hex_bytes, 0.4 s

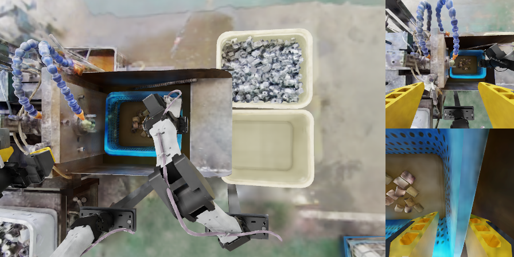R -183 931 11, 1 100 -1, 100 -1 -2, 37. L -464 522 -56, -1 87 50, 100 2 -1, 94. Camera 1022, -13 99 0, 99 13 0

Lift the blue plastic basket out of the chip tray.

804800880819806805FFF800800800800800800000
